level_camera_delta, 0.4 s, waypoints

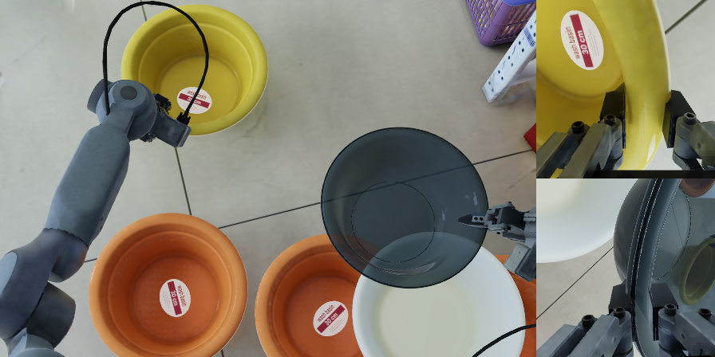R 315 1085 281, -57 78 25, -77 -61 17, 10. L -215 1321 553, 4 94 33, -47 31 -83, 22. Camera 1440, 0 95 31, 100 0 0

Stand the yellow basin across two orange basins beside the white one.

R500500500500500500490 L508396373502544498478
